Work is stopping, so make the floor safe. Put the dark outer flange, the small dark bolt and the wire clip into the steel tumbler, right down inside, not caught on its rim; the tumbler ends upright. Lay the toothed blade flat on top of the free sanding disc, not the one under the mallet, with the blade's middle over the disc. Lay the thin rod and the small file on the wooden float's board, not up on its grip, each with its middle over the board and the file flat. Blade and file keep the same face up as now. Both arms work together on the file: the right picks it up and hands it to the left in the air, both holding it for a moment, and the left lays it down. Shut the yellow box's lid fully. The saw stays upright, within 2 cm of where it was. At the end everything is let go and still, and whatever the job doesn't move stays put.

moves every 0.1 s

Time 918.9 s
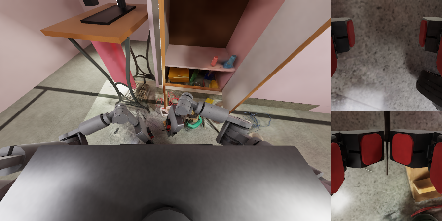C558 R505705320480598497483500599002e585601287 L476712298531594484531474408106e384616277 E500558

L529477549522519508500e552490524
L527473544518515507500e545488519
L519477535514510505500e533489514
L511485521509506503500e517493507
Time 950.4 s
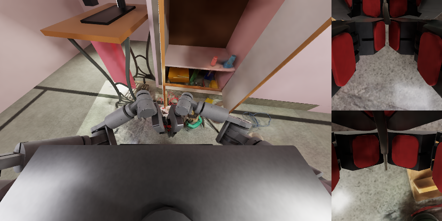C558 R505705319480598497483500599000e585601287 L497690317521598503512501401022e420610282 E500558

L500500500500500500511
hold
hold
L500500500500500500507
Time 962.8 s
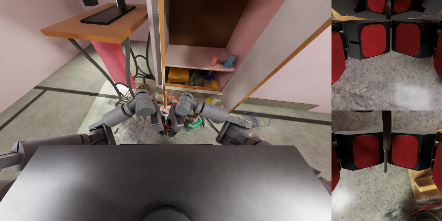C558 R506706319480598497483500599000e585601287 L496690319521598503512501401001e418609284 E500558

L498503499
L498503500
L498502500
hold
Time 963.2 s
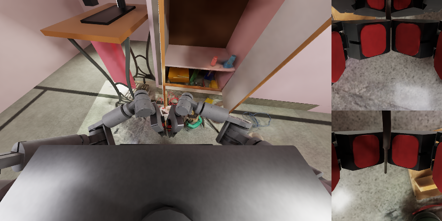C558 R506706319480598497484500599000e585601287 L495691318521598503512501401001e417610284 E500558

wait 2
L499498500
L498496500
L496497499
L494498498
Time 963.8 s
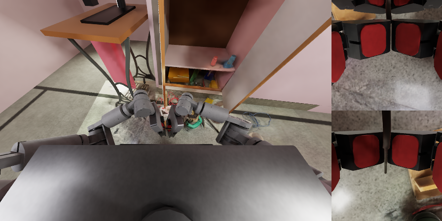C558 R506706319480598497484500599000e585601287 L494690318521598503512501401001e416610284 E500558

L496499499
L496500499500500500540
L495501498500500500540
L495501498500500500540
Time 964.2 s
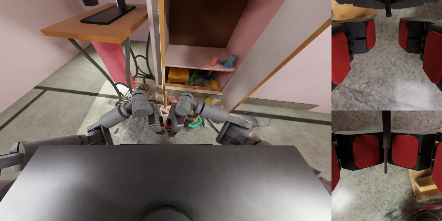C558 R506706319480598497484500599000e585601287 L492690317521598503511501401041e415611284 E500558

L497500498500500500540
L499500498500500500540
L500500499500500500534
L500500500500500500535
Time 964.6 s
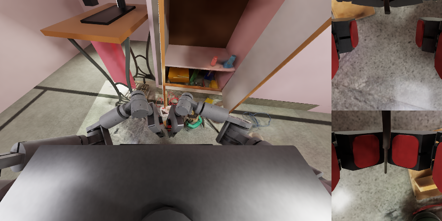C558 R506706319480598497484500599000e585601287 L491690317521598503512501401102e414611283 E500558

L502500500500500500510
L504499501
L502500501
L503499501
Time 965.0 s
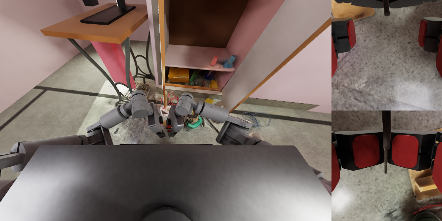C558 R506706319480598497484500599000e585601287 L492690317521598503511501401106e415611283 E500558

L504499501
L505499501e507501498
L505500500e506501497
L505500500
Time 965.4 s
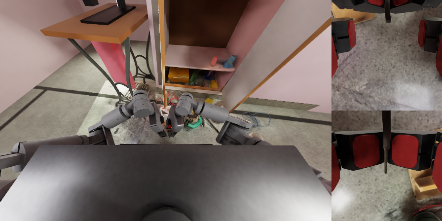C558 R506706319480598497484500599000e585601287 L494690318521598503512501401106e417611283 E500558

L504500500
L504499501
L505499501
L503500501
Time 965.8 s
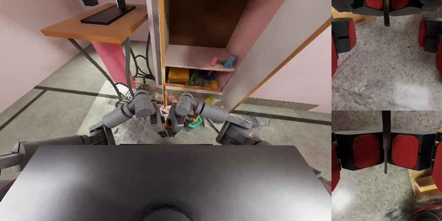C558 R506706319480598497484500599000e585601287 L495690318521598503512501401106e418610283 E500558

hold
hold
hold
L502499500
L503499500
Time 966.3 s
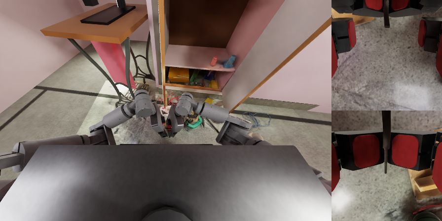C558 R506706319480598497484500599000e585601287 L495690318521598503512501401106e418610283 E500558

L504499500
L504499501
L503499501
L503499501
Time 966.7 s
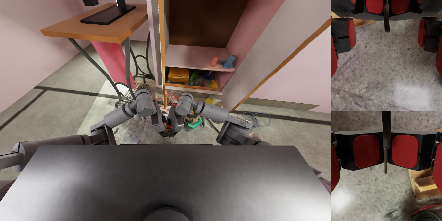C558 R506706319480598497484500599000e585601287 L497690318521598503512501401106e420609284 E500558

hold
hold
hold
hold
L500501500500500500460
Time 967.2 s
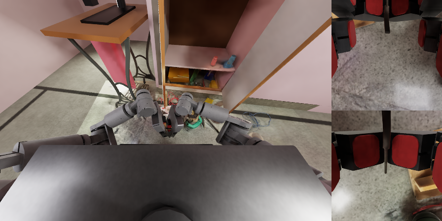C558 R506706319480598497484500599000e585601287 L497690318521598503512501401086e420609284 E500558

L500501500500500500460
L500501500500500500460
L500501500500500500460
L500501500500500500495
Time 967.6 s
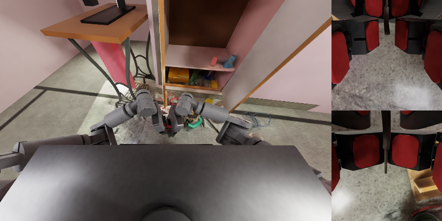C558 R505706320480598497484500599000e585601287 L497690318520598503512501401013e420609284 E500558

L500501500500500500480
L500501500
hold
L500502500
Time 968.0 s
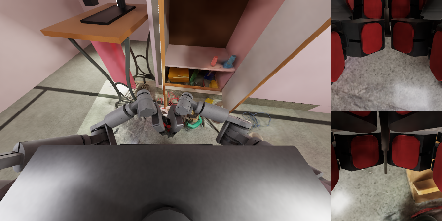C558 R504705319479598497483500599000e585601287 L497691318521598503512501401002e420609283 E500558

L501503500
hold
hold
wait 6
R501496500500500500540
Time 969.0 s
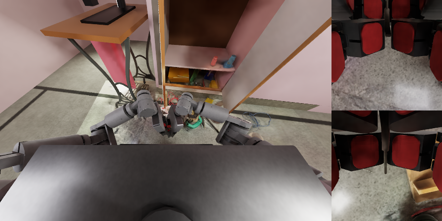C558 R504705319479598497483500599003e585601287 L498691318521598503512501401002e420609283 E500558

R501493500500500500540
R502491501500500500540
R502490501500501500540
R502492501500501500540
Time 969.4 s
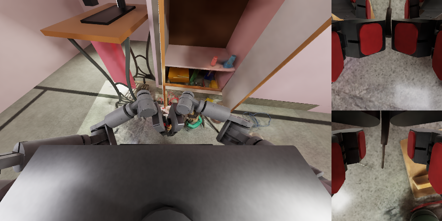C558 R506702320480598497483500599079e586600288 L498691319521598504512501401002e420609283 E500558

R503494500500500500533
R506494501500500500538
R510493502500500500508
R509494502
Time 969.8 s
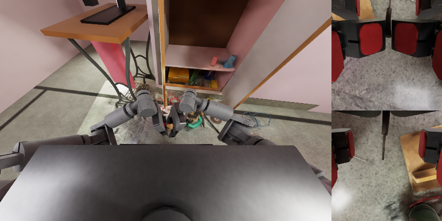C558 R508700320480598497483500599106e588600288 L498691319521598504512501401002e420609283 E500558

R507496501
R505497501
R505498501
R504498501
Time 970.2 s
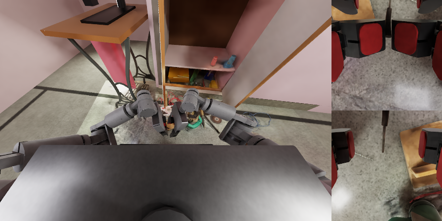C558 R511698320480598497483500599106e591600289 L498691319521598504512501401002e420609283 E500558

R504497501
R504498500
R504498501
R503498501
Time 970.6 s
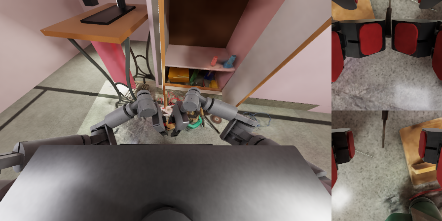C558 R513697321480598497483500599106e592600289 L498691319521598504512501401002e420609283 E500558

R503499500
R503499500
R504498501
R504498501e499504497
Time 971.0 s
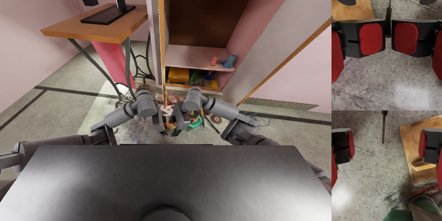C558 R514697321480598497483499599106e594600289 L498691319521598504512501401002e420609283 E500558

R503499501e499504497
R504499500
R503498500
hold
